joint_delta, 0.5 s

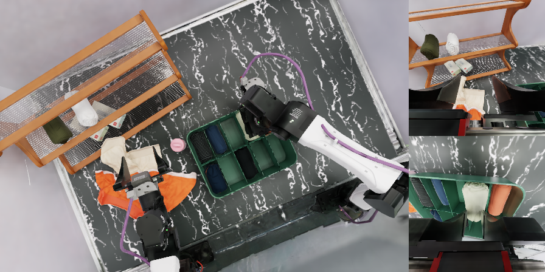R joints 31 113 96 -57 -2 28, 346 -76 100, 22 17 -96, 6 -99 -16, 33. L joints -10 69 30 36 -7 4, 391 266 199, 100 -3 -6, -4 -100 -8, 83. Camera 349 85 898, 3 -1 -100, -38 -92 0

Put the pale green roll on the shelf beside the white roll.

R513405528495515582493 L368413433491476586501
